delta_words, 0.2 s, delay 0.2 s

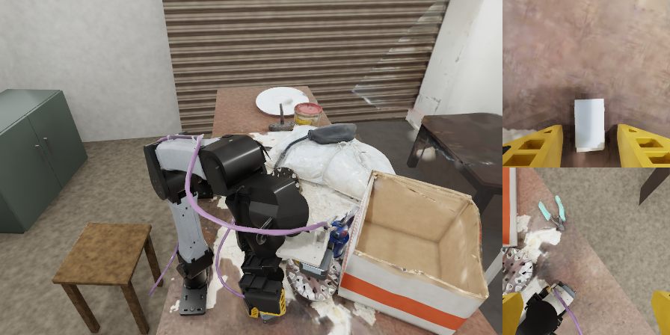R 68 467 306, 44 87 -22, -45 0 -89, 93. L 33 785 431, 12 93 -33, -94 0 -34, 37. Camera 798, 0 59 81, 100 0 0

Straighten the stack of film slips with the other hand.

R right 0 tipaway 0 open 1 L right 3 up 25 near 9 tipnear 4 tipright 1 open 1
